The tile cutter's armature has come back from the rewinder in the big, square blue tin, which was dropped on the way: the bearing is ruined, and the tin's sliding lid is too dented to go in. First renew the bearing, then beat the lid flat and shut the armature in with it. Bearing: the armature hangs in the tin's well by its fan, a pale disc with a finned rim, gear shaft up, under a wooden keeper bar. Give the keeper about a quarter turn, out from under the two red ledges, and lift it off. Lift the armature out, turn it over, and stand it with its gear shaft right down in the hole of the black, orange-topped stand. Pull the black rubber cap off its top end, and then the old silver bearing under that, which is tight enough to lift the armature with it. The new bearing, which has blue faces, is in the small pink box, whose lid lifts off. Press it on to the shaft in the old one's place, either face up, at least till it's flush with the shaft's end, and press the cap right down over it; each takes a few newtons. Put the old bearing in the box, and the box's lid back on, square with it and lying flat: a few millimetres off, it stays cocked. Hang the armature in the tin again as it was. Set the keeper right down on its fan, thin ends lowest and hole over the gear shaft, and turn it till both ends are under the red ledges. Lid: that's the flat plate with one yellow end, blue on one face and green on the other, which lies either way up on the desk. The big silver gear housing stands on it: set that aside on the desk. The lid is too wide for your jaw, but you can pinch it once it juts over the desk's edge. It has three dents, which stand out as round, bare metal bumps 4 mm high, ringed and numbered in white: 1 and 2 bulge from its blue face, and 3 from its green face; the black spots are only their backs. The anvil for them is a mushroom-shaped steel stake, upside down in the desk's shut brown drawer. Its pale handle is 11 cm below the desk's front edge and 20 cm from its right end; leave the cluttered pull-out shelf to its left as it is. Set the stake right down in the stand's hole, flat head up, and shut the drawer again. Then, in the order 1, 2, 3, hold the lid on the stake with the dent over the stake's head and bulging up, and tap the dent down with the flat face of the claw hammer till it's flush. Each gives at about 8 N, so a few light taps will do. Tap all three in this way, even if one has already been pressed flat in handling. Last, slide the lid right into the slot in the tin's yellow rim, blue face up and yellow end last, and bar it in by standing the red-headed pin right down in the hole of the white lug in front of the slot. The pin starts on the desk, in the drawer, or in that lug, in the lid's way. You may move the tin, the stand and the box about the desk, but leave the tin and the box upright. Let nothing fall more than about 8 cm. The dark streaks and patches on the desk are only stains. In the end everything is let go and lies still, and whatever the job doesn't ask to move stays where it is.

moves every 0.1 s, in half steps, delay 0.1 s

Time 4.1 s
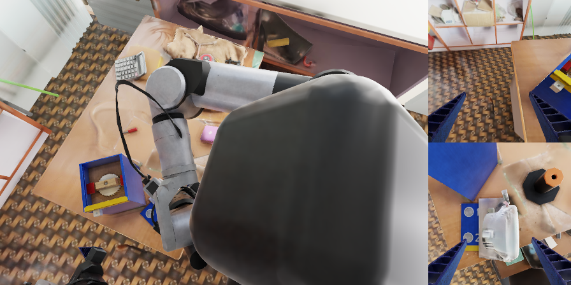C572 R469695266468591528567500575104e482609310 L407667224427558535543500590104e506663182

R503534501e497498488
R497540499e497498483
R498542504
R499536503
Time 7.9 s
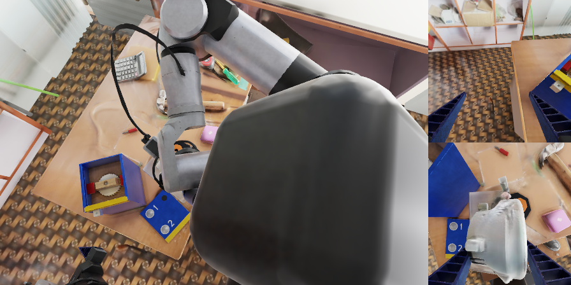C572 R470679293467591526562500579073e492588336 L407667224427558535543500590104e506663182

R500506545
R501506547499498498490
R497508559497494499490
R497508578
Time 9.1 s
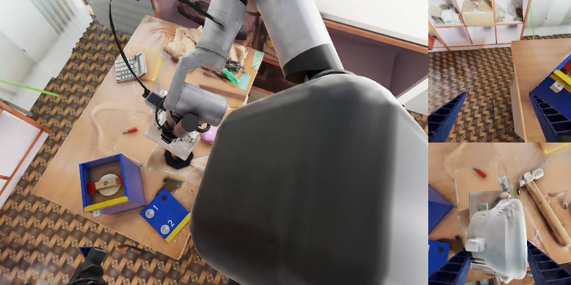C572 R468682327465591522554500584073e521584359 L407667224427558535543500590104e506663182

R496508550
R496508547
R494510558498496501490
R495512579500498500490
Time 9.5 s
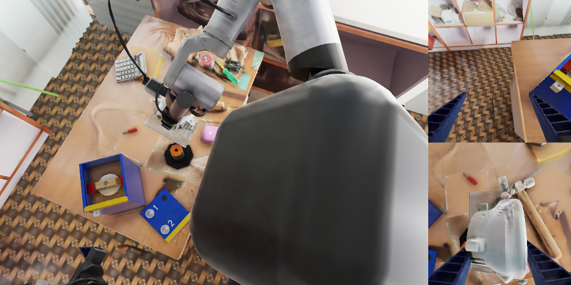C572 R466684339464591522551500586073e529582361 L407667224427558535543500590104e506663182

R499508550
R495508548500500500490
R492510559500496500490e528508506
R493510580503498501490e530508507
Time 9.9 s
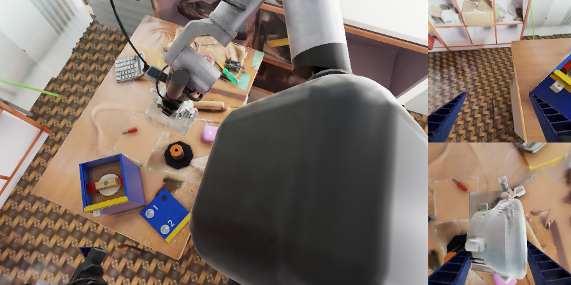C572 R466686350464591521549499587073e535582362 L407667224427558535543500590104e506663182

R494506551
R492504547498498501490
R490508560
R493508582501498502490
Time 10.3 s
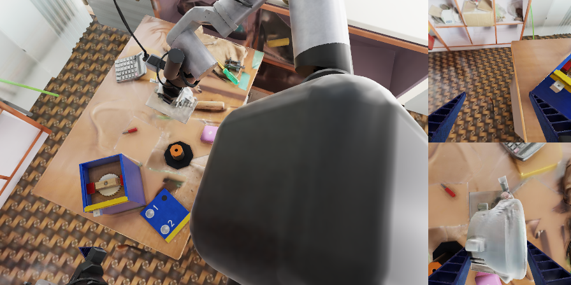C572 R464687362464591519547500588073e538582363 L407667224427558535543500590104e506663182

R498508553
R495508553
R492512562501496502490
R492512578
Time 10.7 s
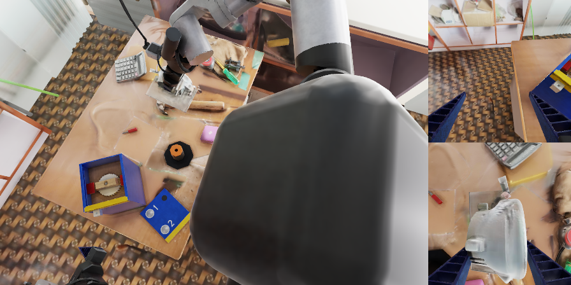C572 R463689373463591519545500590073e539583363 L407667224427558535543500590104e506663182

R496508550
R495516548500500500490
R493530556498496501490
R493534573
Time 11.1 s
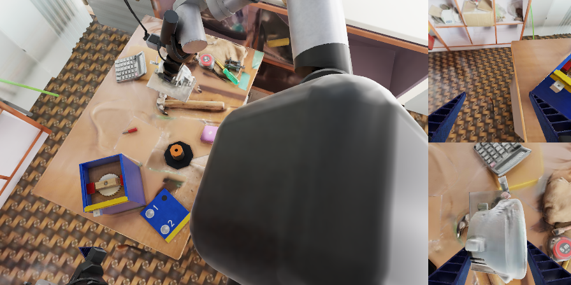C572 R462693383463591517542501591073e536586363 L407667224427558535543500590104e506663182

R496542566
R493550554
R492550547
R496540535e489548497
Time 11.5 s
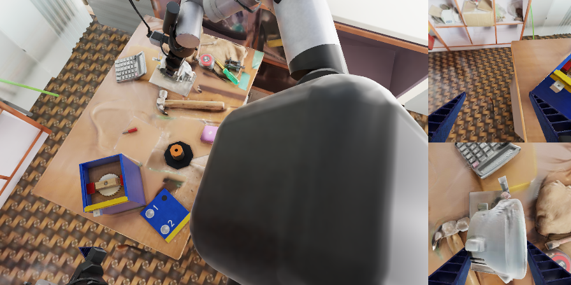C572 R462703394463592517542500591073e532594363 L407667224427558535543500590104e506663182

R497530525e496538498
R496516512501500502523
R497504507501500502523
R502504503501500502519
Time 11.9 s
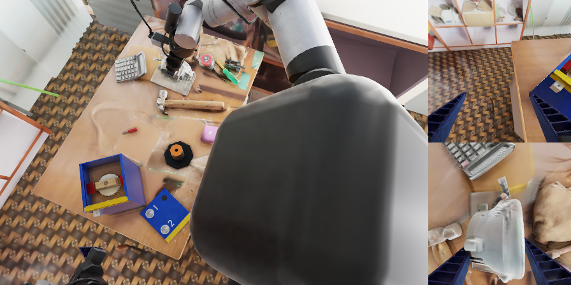C572 R461706397462591518543500590092e531599362 L407667224427558535543500590104e506663182

R504506502
R507506500
R506506501
R506504501
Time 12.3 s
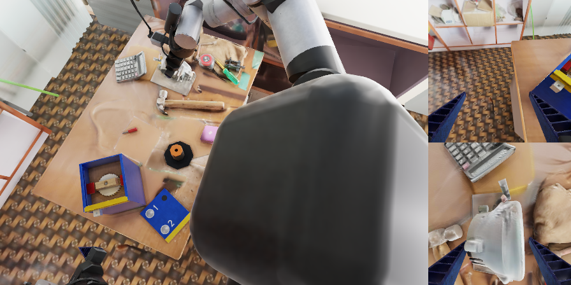C572 R460706397461591518543500590095e532598363 L407667224427558535543500590104e506663182

R504474502
R502446499
R496430500
R495430496
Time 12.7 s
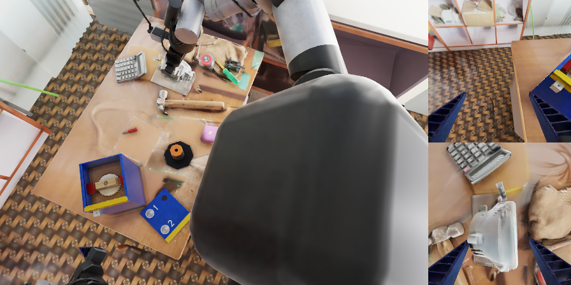C572 R462696397462591518543500590095e534594363 L407667224427558535543500590104e506663182

R494458499
R493486497
R498500497
hold
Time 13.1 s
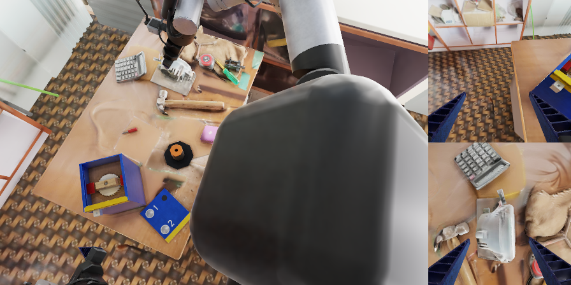C572 R461692397462591518543500590095e536590364 L407667224427558535543500590104e506663182

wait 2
R490484473500484500500
R482470448500468500500
R475460438498462501500
R475460438498462501500
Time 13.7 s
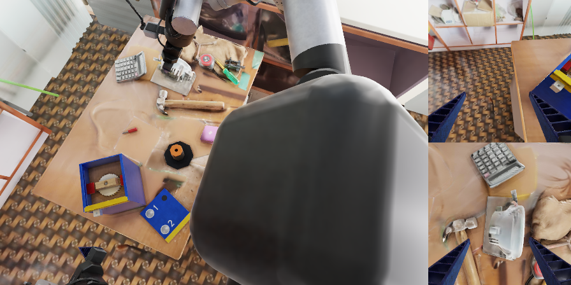C572 R459688389460591510524500597095e537588364 L407667224427558535543500590104e506663182

R475460440500462500500
R476460439500462500500
R484474463499478503500
R484478463499482503500
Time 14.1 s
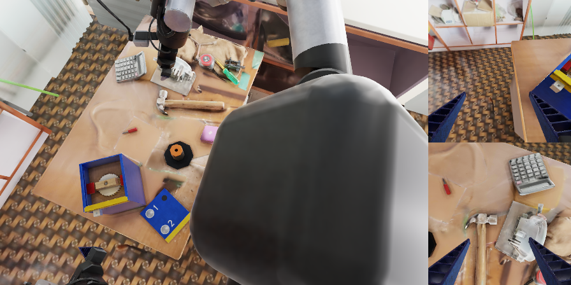C572 R454681378458591500501500600095e537586363 L407667224427558535543500590104e506663182

R482476448500474500500
R477472444500476500500
R477478441498482501460
R476482435499482503460
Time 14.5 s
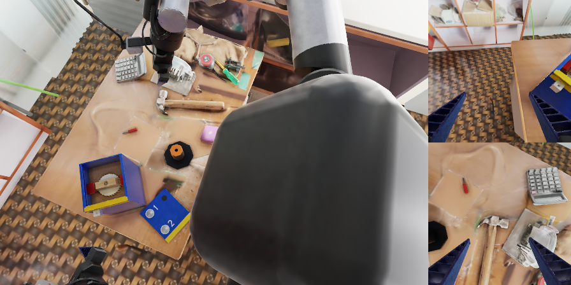C572 R451677367459591494485500599081e536584363 L407667224427558535543500590104e506663182

R474484432501482502460
R482488452500488500479
R482492452500494500492e487512499
R479496440500496500500e482514497
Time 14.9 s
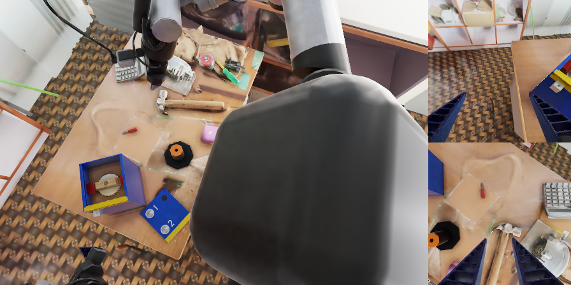C572 R447675357459591491477499597041e533585362 L407667224427558535543500590104e506663182

R476498423498494501500
R484496451
R482498452
R480500442
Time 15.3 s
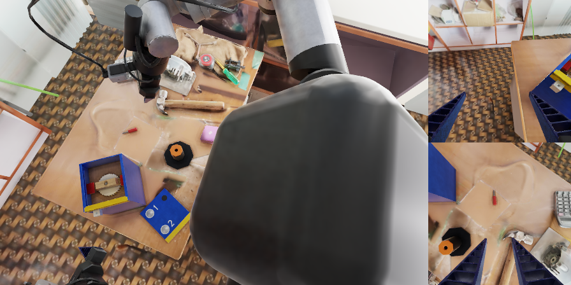C572 R442674345459591490476499597041e528586361 L407667224427558535543500590104e506663182

R478500427
R485500453
R485502453
R480502442
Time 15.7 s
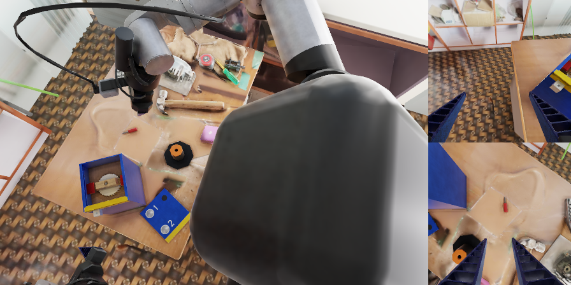C572 R438674334459591490476500597041e522588359 L407667224427558535543500590104e506663182

R476500428
R485500453
R485500453e473518486
R480502442e464522480
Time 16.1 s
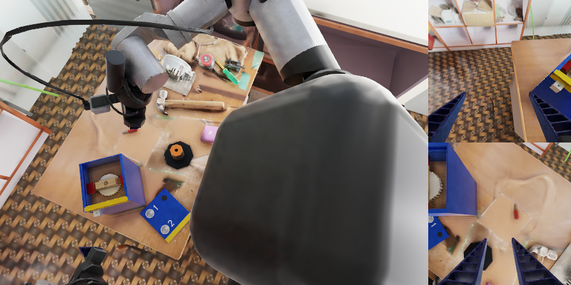C572 R434675320460591490475499597041e514590356 L407667224427558535543500590104e506663182

R474500429
R484498456
R481496455
R477500444
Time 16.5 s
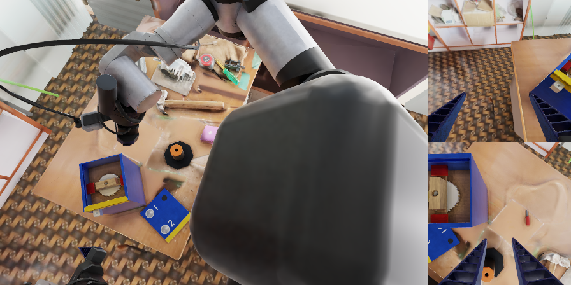C572 R431675310459591490475500597041e508593351 L407667224427558535543500590104e506663182

R475500430
R483500458
R482500457
R478500446
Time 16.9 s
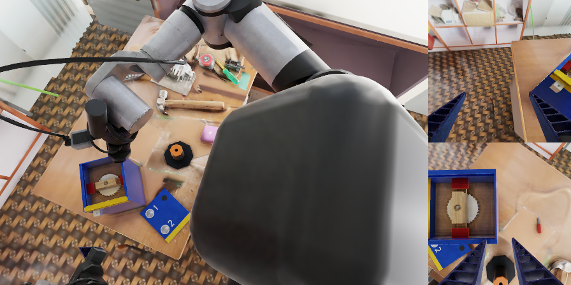C572 R426675299459591490475500597041e500595345 L407667224427558535543500590104e506663182

R478500434e462520458
R482500457e475518471
R486500462
R484500467
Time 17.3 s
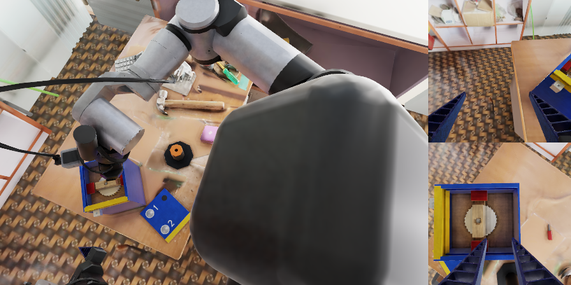C572 R423676288460591490475500597041e494597338 L407667224427558535543500590104e506663182

R486498466
R488498477
R490498480
R493498485
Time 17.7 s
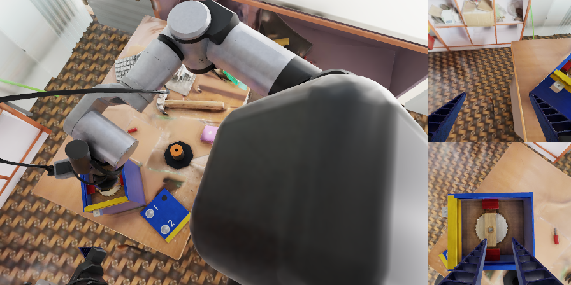C572 R421675281459591489475500597041e491598334 L407667224427558535543500590104e506663182

R494500487
R494500490
R494500490
R494500490
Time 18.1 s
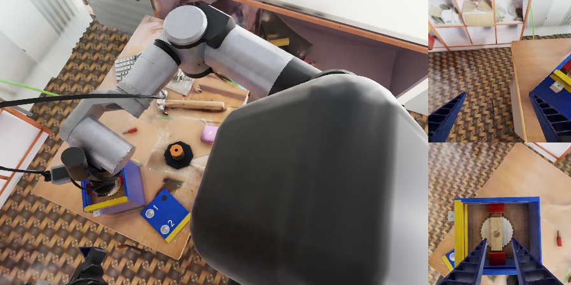C572 R420675279459591489474500597041e489598332 L407667224427558535543500590104e506663182

R495500492
R498500497
hold
hold
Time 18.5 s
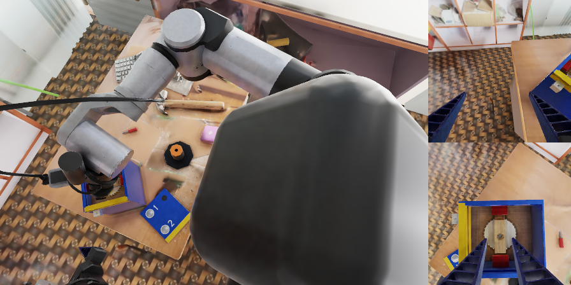C572 R419675277459591489475500597041e488599330 L407667224427558535543500590104e506663182

hold
R497516502
R496532500
R500536500
R501528502
R501524502
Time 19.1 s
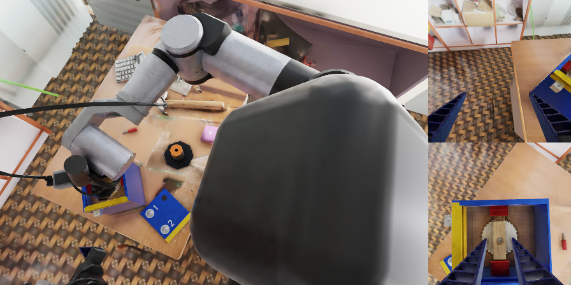C572 R419681278459591490475500597041e488601329 L407667224427558535543500590104e506663182

R500526500
R502518499
R501506502
R500500500500500500460
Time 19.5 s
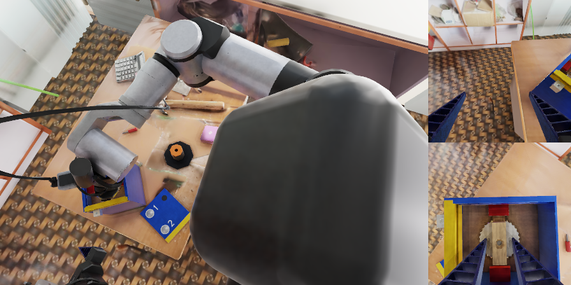C572 R419684278459591490475499597041e488603329 L407667224427558535543500590104e506663182

R500502500500500500460
R500502500500500500475
R500500500500500500482
R500500500500500500482
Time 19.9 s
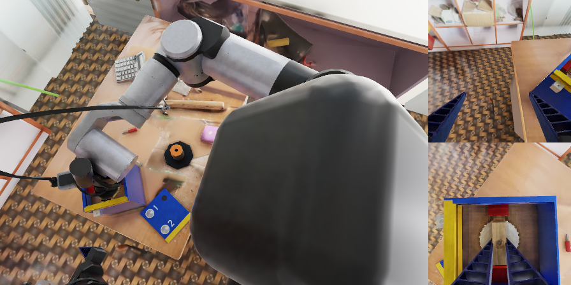C572 R419684278459591490475499597020e488603328 L407667224427558535543500590104e506663182

R500500500500500500482
R500500500500516500490
R501500502500532500490
R500500500500534500490
R500500500500534500490
R500500500500534500490
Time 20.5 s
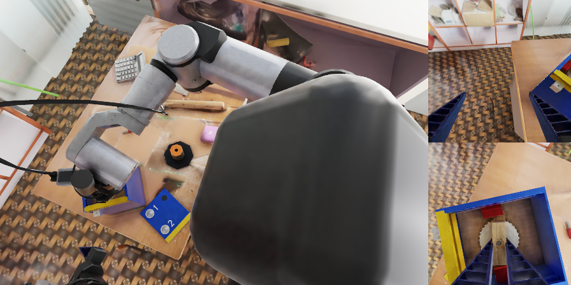C572 R418684278458591501504500600020e486604325 L407667224427558535543500590104e506663182

R503500501500534500490
R503500501500534500490e490516473
R500500500502534499490e491518470
R500500500499536498490
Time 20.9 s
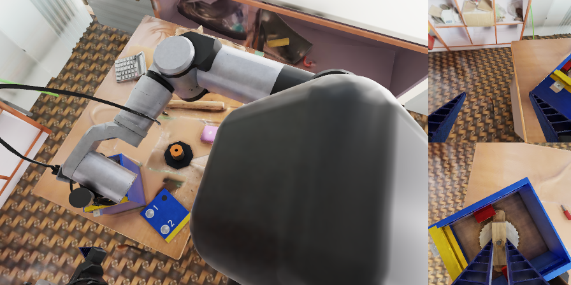C572 R419684278459591511526500597020e484605320 L407667224427558535543500590104e506663182

R500500500500538500490
R500500500500536500490
R500500500500534500490
R500500500500536500490
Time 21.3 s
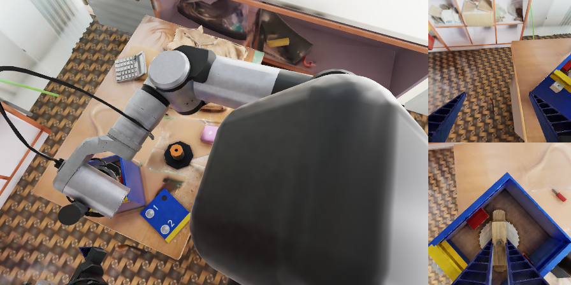C572 R419684279464591523554500584020e482606312 L407667224427558535543500590104e506663182

R502500499500536500490
R500500500500536500490
R500500500499536498490
R500498500499536498490
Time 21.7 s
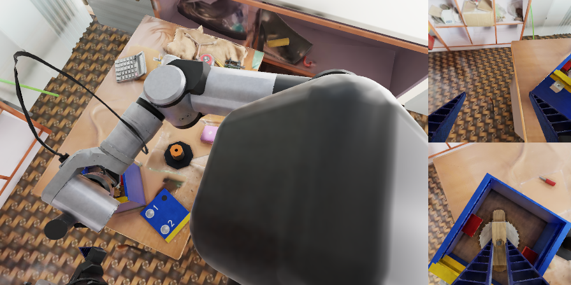C572 R419684279471590531572500569020e481607305 L407667224427558535543500590104e506663182

R503498501500536500490
R503500501500536500490
R500500500500536500490
R500450500498522501490
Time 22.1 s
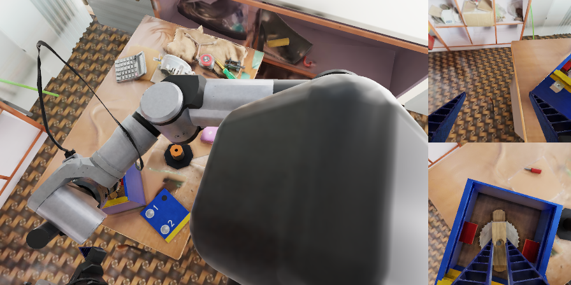C572 R419684279480590538588500548020e480605298 L407667224427558535543500590104e506663182

R500402500497506499490
R494426499
R498476497
hold
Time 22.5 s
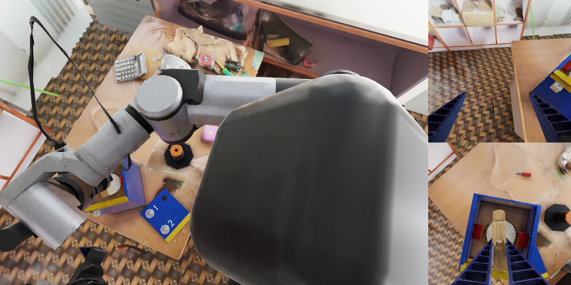C572 R419672279481591537589500545020e479600297 L407667224427558535543500590104e506663182

hold
hold
hold
R508500528
R517498558
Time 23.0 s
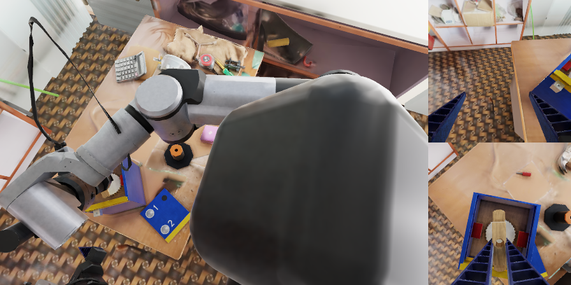C572 R420671281481591537589500546020e480601300 L407667224427558535543500590104e506663182

R522498569
R515500540
R515500540e508480547
R518498555e514474560
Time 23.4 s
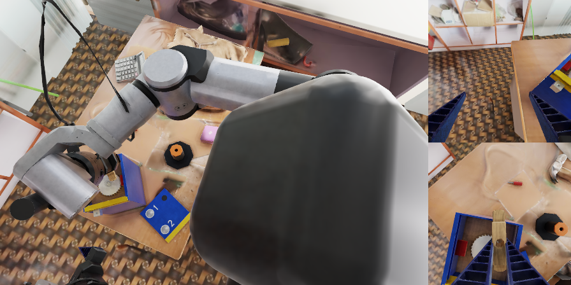C572 R424672291482591536589500545020e482600313 L407667224427558535543500590104e506663182

R519494575
R515498543
R515502543
R519500557
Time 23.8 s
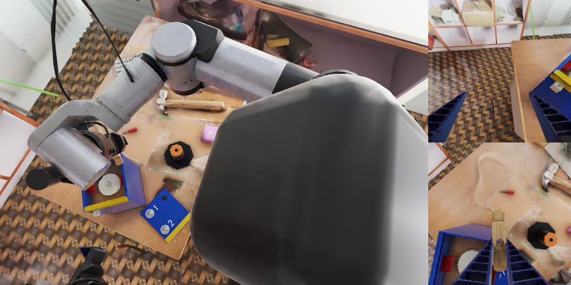C572 R427671303481591537589500545020e485597324 L407667224427558535543500590104e506663182

R523500571
R513502536e516482530
R510516527500494500490e515488524
R511526536503488501490
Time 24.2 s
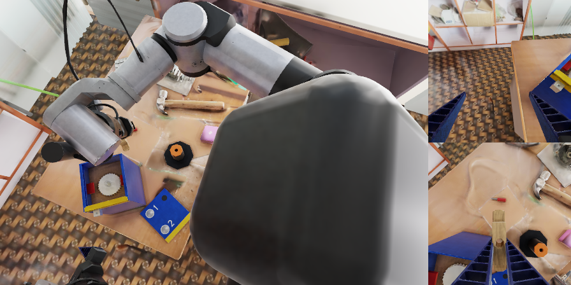C572 R430672313480591536588501547020e490596333 L407667224427558535543500590104e506663182

R512550535502480499490
R510566515500474500490
R510558508500480500490
R509558506500480500490
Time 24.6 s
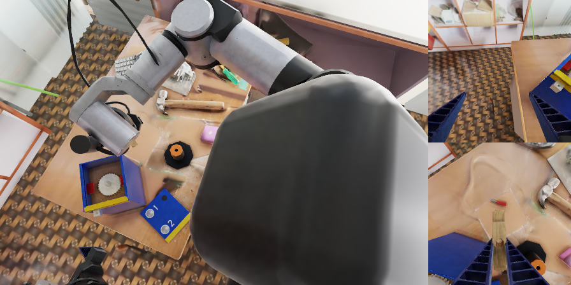C572 R432684318474591533580501561020e494600338 L407667224427558535543500590104e506663182

R504566507500476500490
R511574510501474497490
R510572508502474499490
R508572509502476499490
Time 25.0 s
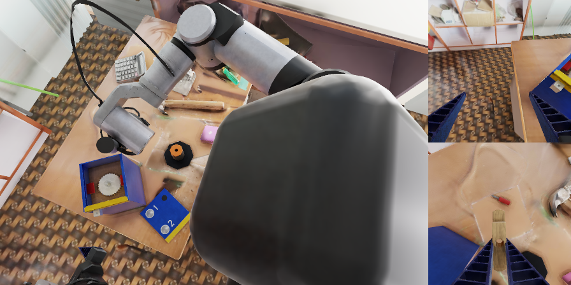C572 R432697320469590529568500573020e497606340 L407667224427558535543500590104e506663182

R510572508499476498490e521546508
R506544506500486500490e516534507
R506546501500492500490
R498558501500488500490
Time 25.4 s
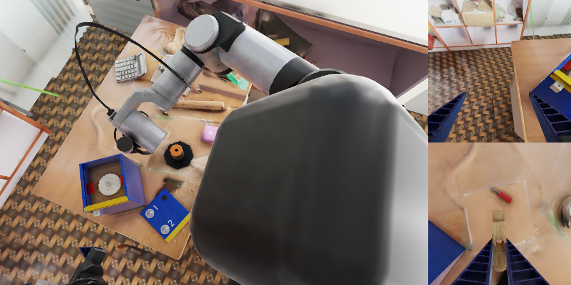C572 R433710321465591524557500582020e500614341 L407667224427558535543500590104e506663182

R508572505501488497490
R504548507500492500490
R502530503
R499524503
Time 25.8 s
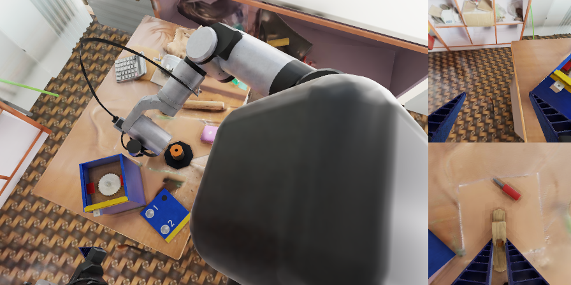C572 R434718321464591522554500584020e501618340 L407667224427558535543500590104e506663182

R500514500502500499518
R500504500502500499518
R497500499501500502514
hold
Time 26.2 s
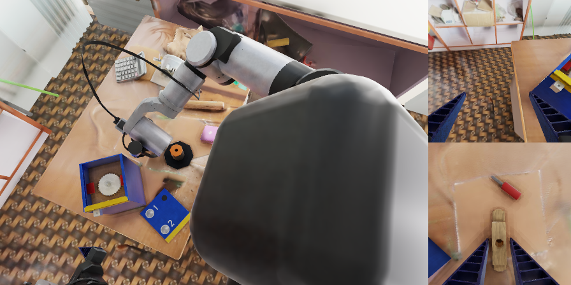C572 R434720322464591523554500584036e501619339 L407667224427558535543500590104e506663182

hold
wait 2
R500460500
R500420500
R493438500
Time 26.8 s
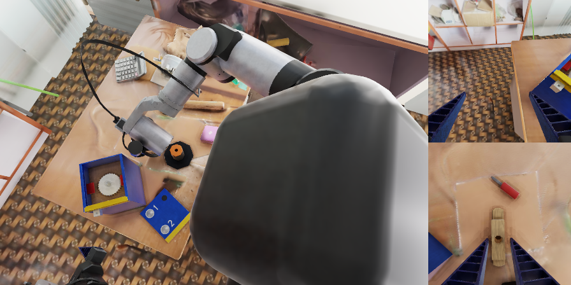C572 R435713322465591523554499584036e501617341 L407667224427558535543500590104e506663182

R494480494e506500506
Re506512501
hold
hold
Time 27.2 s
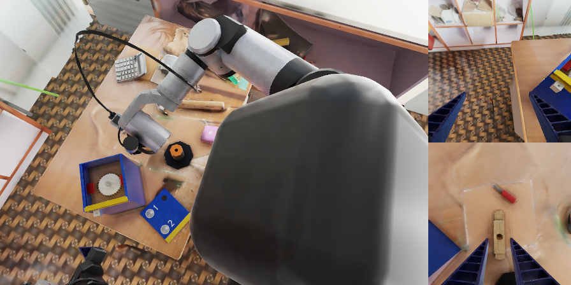C572 R434711321464591523554500584036e502613343 L407667224427558535543500590104e506663182

hold
R497450495
R495404489
R486380485
R490384485
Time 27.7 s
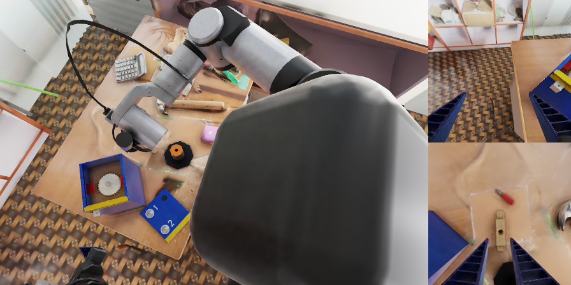C572 R434695320465591523554499584036e501607344 L407667224427558535543500590104e506663182

R486394474500492500500
R480404461500486500500e489472493
R477432448498480501495e483488485
R478460438497478499494
